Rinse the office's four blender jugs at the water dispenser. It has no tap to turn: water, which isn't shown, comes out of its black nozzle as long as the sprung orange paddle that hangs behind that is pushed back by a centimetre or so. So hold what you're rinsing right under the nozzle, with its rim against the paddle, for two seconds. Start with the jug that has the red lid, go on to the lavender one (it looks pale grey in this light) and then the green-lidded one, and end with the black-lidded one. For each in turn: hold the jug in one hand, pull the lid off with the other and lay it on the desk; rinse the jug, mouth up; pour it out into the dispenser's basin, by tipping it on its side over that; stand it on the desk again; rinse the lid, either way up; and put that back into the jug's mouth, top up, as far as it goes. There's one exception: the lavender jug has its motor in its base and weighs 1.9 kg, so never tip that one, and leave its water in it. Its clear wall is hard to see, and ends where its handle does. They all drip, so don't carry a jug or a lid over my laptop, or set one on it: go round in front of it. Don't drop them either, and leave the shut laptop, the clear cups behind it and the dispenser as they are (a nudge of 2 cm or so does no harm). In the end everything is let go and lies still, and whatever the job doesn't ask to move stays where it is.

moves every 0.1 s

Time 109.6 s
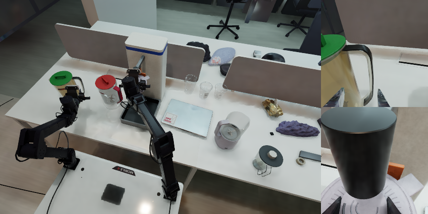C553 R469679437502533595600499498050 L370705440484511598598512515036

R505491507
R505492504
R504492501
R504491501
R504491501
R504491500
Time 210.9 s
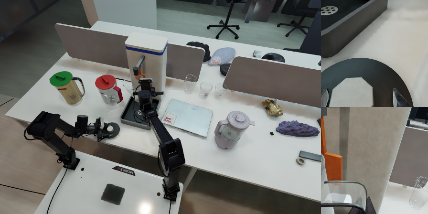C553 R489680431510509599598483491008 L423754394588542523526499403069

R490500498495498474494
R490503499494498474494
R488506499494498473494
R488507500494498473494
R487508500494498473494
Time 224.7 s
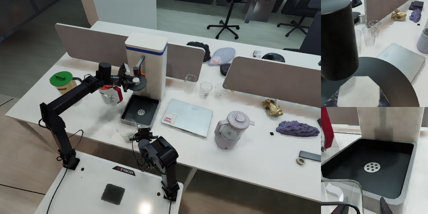C553 R476737390485514598599509514036 L470677432590532529531498405038

L502494510
L501494509
L501494509
L501494510
L500494509
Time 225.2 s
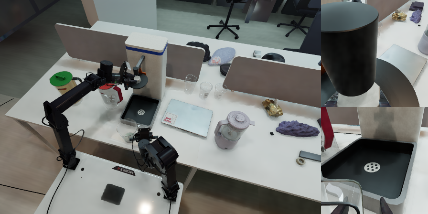C553 R476737390485514598599509514036 L472677435590532528530497405038

L499495506
L498494504503499499490
L498494504503499499490
L498494504503499499490
L498494504503499499490
L498494504503499499490
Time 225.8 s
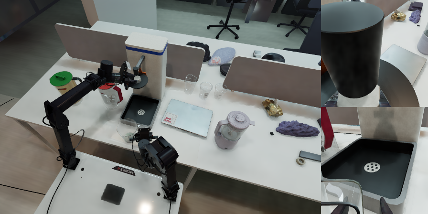C553 R476737390485514598599509514036 L472677435591532527530497405038

L499495503503499499490
L499495503
L500496502
L500497501
L500497501
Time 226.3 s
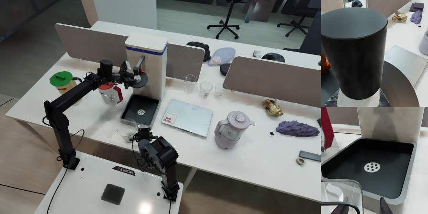C553 R476737390485514598599509514036 L472676436591531528530498405038

L500498501
hold
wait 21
L496501485
L492501471
L488508464499499502490
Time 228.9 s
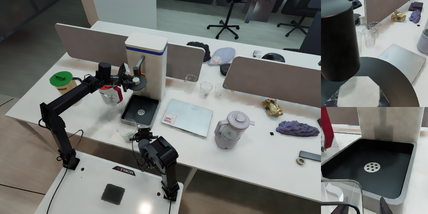C553 R476737390485514598599509514036 L469676430590531530531500405038

L488513465498498503490
L492520471495499504490
R500500500500500500464 L495528470493500505490
R500500500500500500464 L493532469493499506490
R500499500500500500478 L493531468494499506490
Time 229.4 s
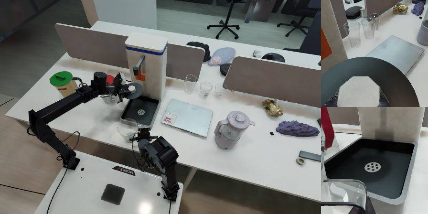C553 R476737390484514598599509515007 L464683418587535534535502406038

R501499500500500500495 L493530468494499506490
R501500500500500500494 L492532467493499506490
R501500500500500500494 L492532468493499506490
L490532468493499506490
L488533468493499506490
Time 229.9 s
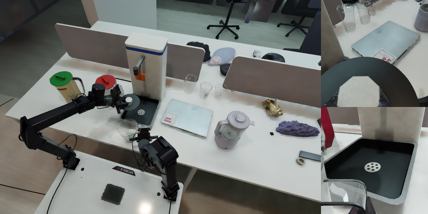C553 R476737390484514598599509515007 L460693405583542535538502408038

L488532469493499506490
L489533469493499506490
L490534468493499506490
L491533469493499506490
L494524479494500505490
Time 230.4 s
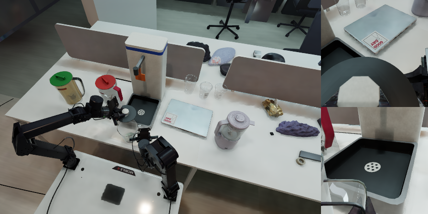C553 R476737390484514598599509515007 L456703394580548536540501408038

L497521482494500505490
L498522481494500505490
L498524479494500505490
L497522482494500505490
L497520485495500504490
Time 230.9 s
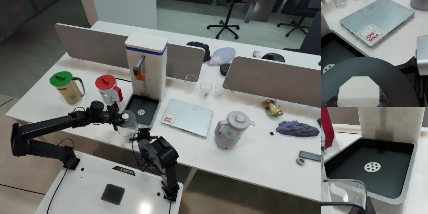C553 R476737390484514598599509515007 L455707388578551536541500409038

L497518487495500504490
L498517488495500504490
L498517487495500504490
L498518487495501504490
L497516489495501504490
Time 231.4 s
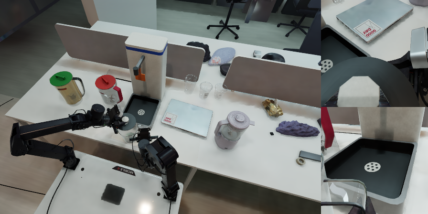C553 R476737390484514598599509515007 L455710385577553535542500409038

L497514491496501504490
L497513492496501503490
L497513493496501503490
L497513493496501503490
L498511494496500503490
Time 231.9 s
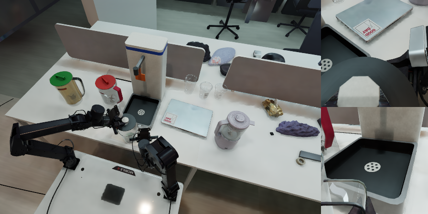C553 R476737390484514598599509515007 L455710384577553535542500409038

L498512494496501503490
L498510495497501503490
L498508497497500503490
L499505498
L500502498
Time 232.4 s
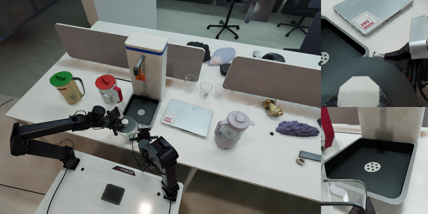C553 R476737390484514598599509515007 L455713383575557533542498409038

hold
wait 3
L501504501
L503510501
L504514501
L504515501
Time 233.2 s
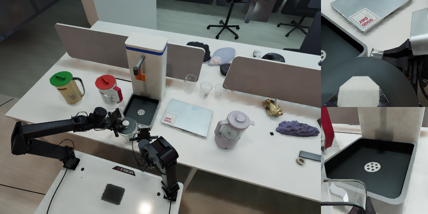C553 R476737390484514598599509515007 L455717383575557533541498409038

L506509503501500498490
L509504505
L509502505502500497490
L507502504502500496490
L504503502503500494490
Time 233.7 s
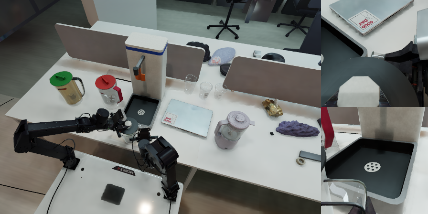C553 R477737390484514598599509514007 L458720384577554534541498409038

L501506500503500494490
L499505500503500494490
L498505499503500495490
L498507499502500495490
L497508499502500495490
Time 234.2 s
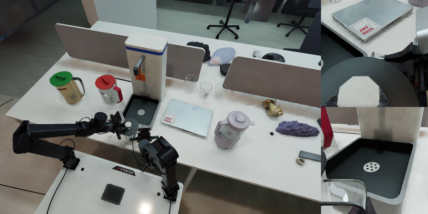C553 R477737390485514598599509514007 L458722384581545536542499409038

L498507499
L499505498
L499505498
L498505498
L498505499
L498505499
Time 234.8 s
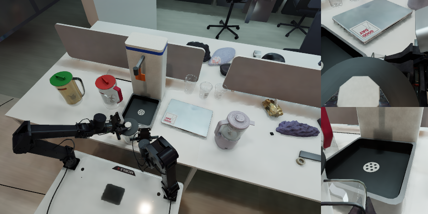C553 R477737390485514598599509514007 L458722384582543537542499409038

L499505499
L499505498
L499504498
L499504499
L498504499
L499504499
L499504499
L499503499
L499503499
L499504499
L499503499
L499503499
L499503499
L499503500
L499503500
L499503499
L499502499
L499502500
hold
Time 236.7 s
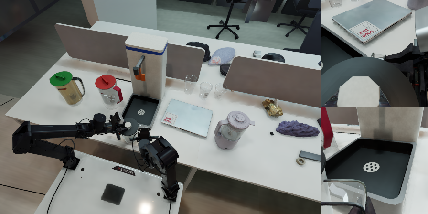C553 R477737390485514598599509514007 L458722384583543537541498409038

R500500500500500500530 L500501500500500501533
R500500500500500500530 L500501500500500500533
R501500500500500500523 L501497502501500499528
R502501500500501499505 L500497505502498499509
R504499486 L491490503502497500500
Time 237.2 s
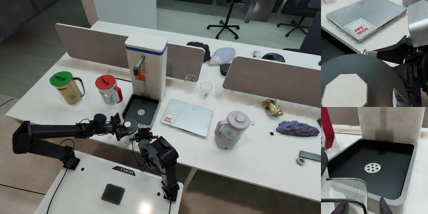C553 R476737389484514598598509515036 L458723382583545533538496408069

R506498473 L483483499502497500500
R508493466 L476474496503497499500
R509489467 L477466495504498496500
R508491471498501500500 L481461496505498494500
R507495475497501499500 L487462498506499494500
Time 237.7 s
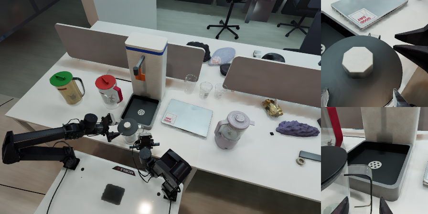C553 R478730375483512598598511516036 L446719377580550533541496409069

R506498480497502498500 L491465500506499494500
R506499483497502497500 L494468501506499494500
R506500487498502497500 L496469502506499493500
R505502489498501497500 L498470503506499492500
R504502492498501497500 L500471504506499492500
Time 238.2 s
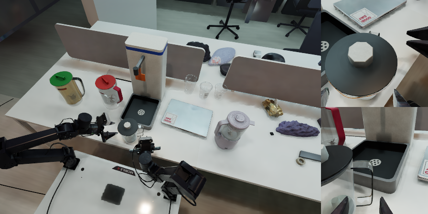C553 R480727368483513598598511516036 L441715375579551533541495409069

R504502493498501498500 L501471504507500493500
R504502493498501498500 L501471505507500493500
R504502493 L501471505507499492500
R504502493499502498500 L501471504507499492500
R503503496499502497500 L503472505507499492500
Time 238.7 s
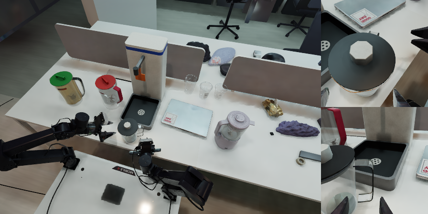C553 R480726365483513598598511516036 L439713374579551533541495409069

R503504498499502497500 L504474507507499493500
R503504500 L505476507507499493500
R502503500 L506476507507499492500
R502503500 L506476507507499492500
R502503500 L506475508507499492500
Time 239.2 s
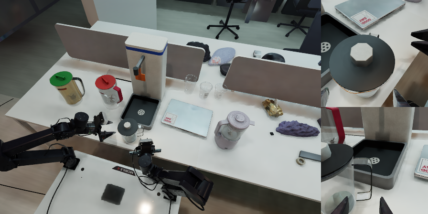C553 R481726364484514598598509515036 L439711374580549534541496409069

R501502500 L505479507506499494500
L503486504504500496500
L501493502502500498500
L501497501
L501498501
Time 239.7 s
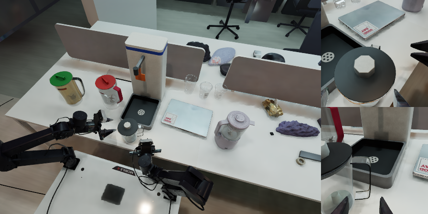C553 R481727364485514598599509514036 L440707375582544536541497409069

hold
hold
hold
hold
hold
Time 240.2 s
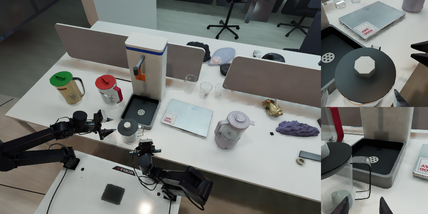C553 R481727364485514598599509514036 L440707376582544536541498409069

hold
hold
hold
hold
hold
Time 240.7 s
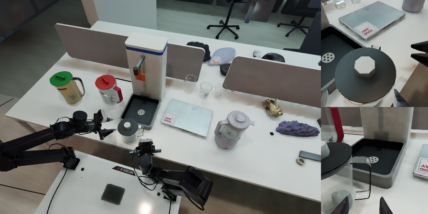C553 R481727364485514598599509514036 L440707376582544536541498409069

hold
hold
hold
hold
hold
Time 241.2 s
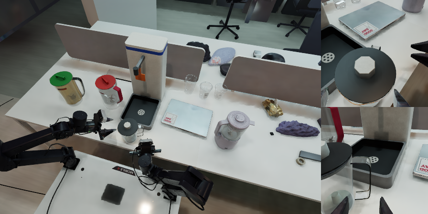C553 R481727364485514598599509514036 L440707376582544536541498409069

done
